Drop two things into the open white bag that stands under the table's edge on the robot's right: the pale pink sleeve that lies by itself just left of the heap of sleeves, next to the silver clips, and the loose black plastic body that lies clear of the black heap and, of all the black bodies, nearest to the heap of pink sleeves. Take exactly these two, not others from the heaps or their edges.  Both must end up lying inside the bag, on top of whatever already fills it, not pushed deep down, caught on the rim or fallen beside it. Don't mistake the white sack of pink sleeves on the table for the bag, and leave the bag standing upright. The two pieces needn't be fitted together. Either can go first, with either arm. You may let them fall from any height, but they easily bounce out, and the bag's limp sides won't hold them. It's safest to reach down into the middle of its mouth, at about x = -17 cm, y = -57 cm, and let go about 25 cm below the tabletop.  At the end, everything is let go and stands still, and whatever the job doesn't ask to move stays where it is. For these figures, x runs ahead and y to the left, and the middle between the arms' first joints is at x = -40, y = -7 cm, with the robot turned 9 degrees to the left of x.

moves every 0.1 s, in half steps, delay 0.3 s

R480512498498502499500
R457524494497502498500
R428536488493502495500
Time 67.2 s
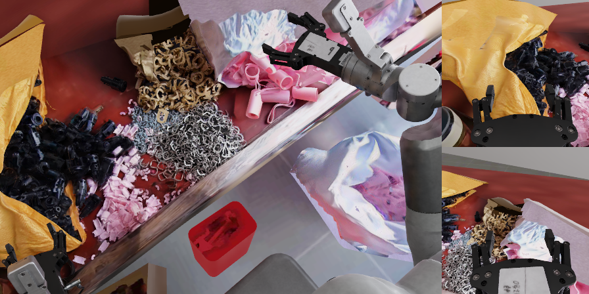C570 R528703380424527559561499579071e597730279 L418735294451527583587503550070e493727173

R413544487492504494500
R394550483489504492500
R388556484485506490500
R382556482485506490492
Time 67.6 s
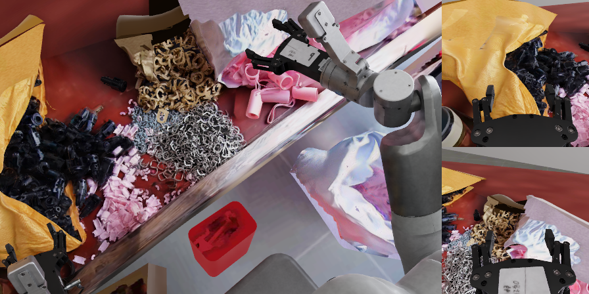C570 R517710380428532561564499577071e590731279 L418735294451527583587503550070e493727173

R384558483487506488492
R383558485485506487490e419492513
R386560487484508488494e418486515
R392556489487506488493
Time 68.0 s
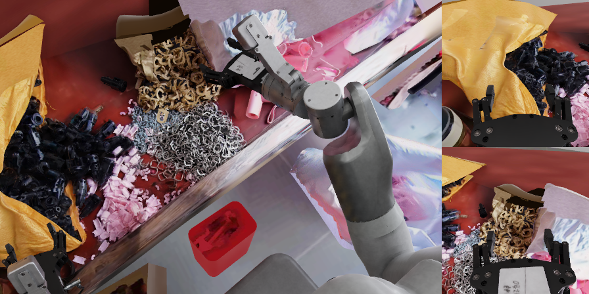C570 R495723378436545562569500572064e575732279 L418735294451527583587503550070e493727173

R399556489487504488495
R409552494487506491495
R412552496489506492500
R417552499491504491500
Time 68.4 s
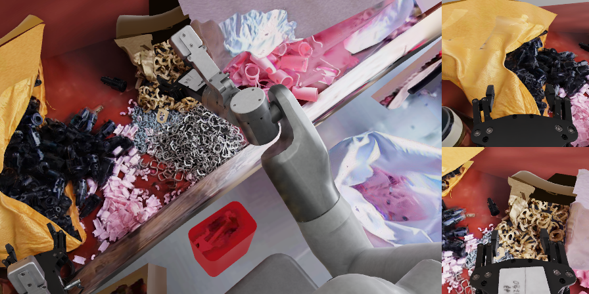C570 R477734377444556561574500568057e561729281 L418735294451527583587503550070e493727173

R420552502494504491500
R437542502495502494500
R450532501496500495500
R469518502
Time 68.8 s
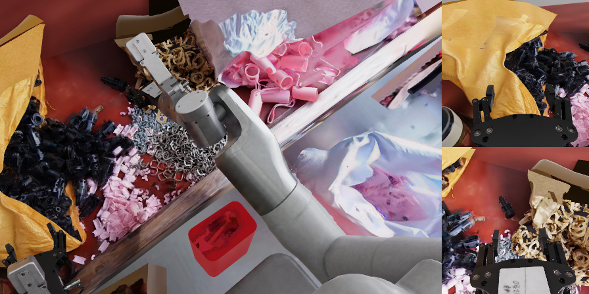C570 R458747377451565559578501563053e549724287 L418735294451527583587503550070e493727173

R480510500
R492504501e504496518
Re507498515
hold
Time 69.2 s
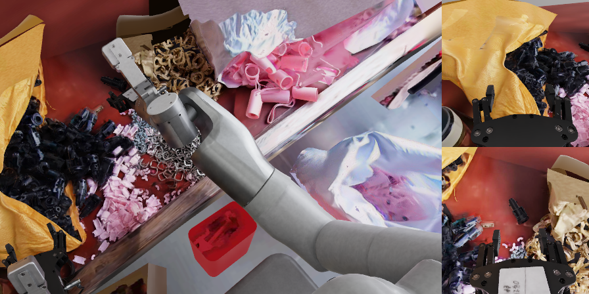C570 R452752377453567558578500563053e545720292 L418735294451527583587503550070e493727173

hold
hold
hold
hold
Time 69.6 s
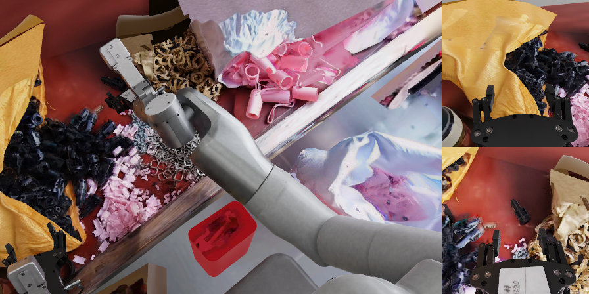C570 R451752377453567558578500563053e546720294 L418735294451527583587503550070e493727173

R494504501
R494508505
R494512505
R494512505e507492527
R494512505e511492533
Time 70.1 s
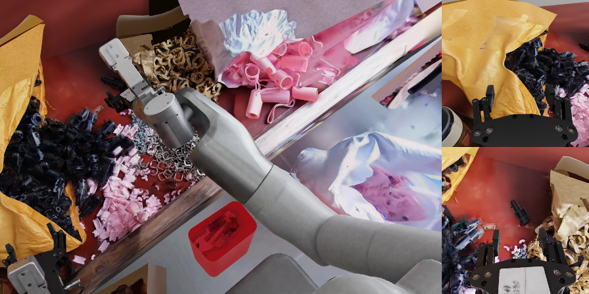C570 R451753378453567558578500563053e546719295 L418735294451527583587503550070e493727173

R498510513
R493510510
R494510508
R494510505e504488525
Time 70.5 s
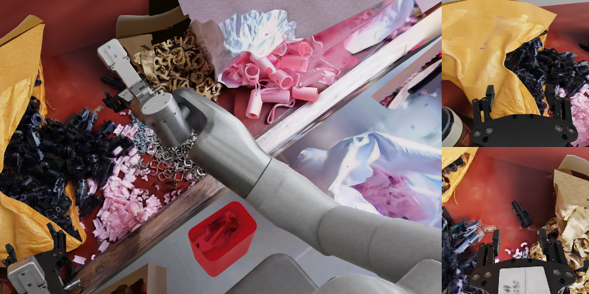C570 R449755379453567558578500563053e547718299 L418735294451527583587503550070e493727173

R493510507e506488529
R498510513
R496510509
R497508505
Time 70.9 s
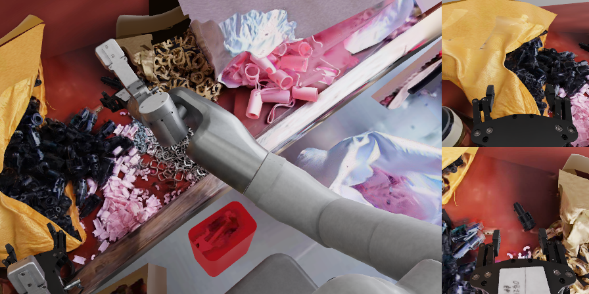C570 R447758380452567557578501563053e547717301 L418735294451527583587503550070e493727173

R495508504
R494508505e503486524
R494510505e503484527
R500510514
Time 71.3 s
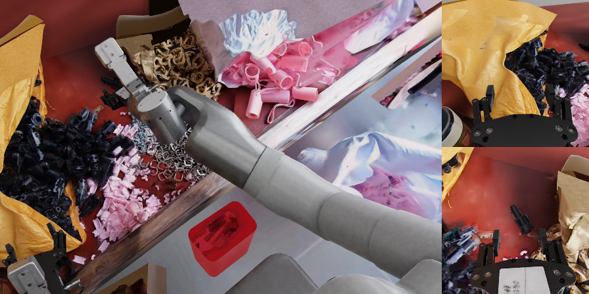C570 R447759382453567558578500563053e546715304 L418735294451527583587503550070e493727173

R499512512
R497512508
R495510507
R494510505
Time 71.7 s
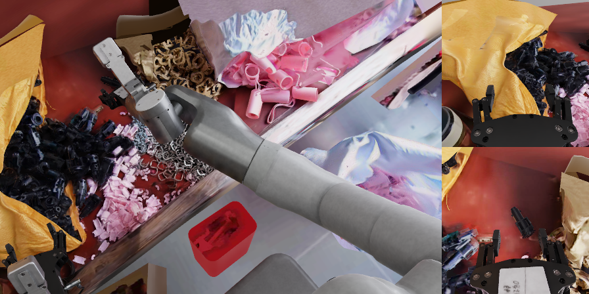C570 R446761383453567558578500563053e546713307 L418735294451527583587503550070e493727173

R493510507e493482517
R495506504e497484518
R502506511
R500510510
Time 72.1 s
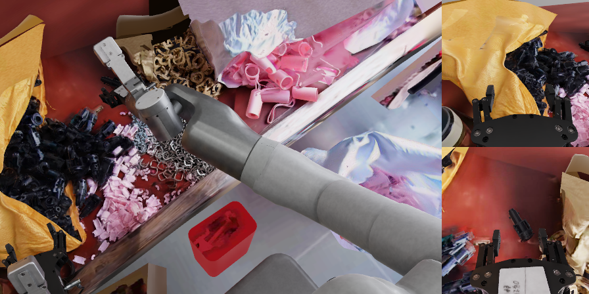C570 R445764384453567557578501563053e545711308 L418735294451527583587503550070e493727173

R500512507
R498514506
R499518504
R502520504
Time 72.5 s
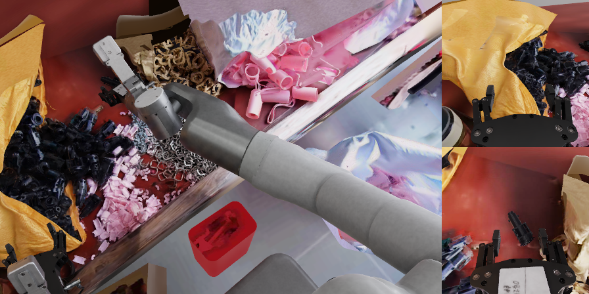C570 R444765386453566558578500563053e544709310 L418735294451527583587503550070e493727173

R503518502e495486511
R500500500500500500500
R500500500500500500500
R497502498
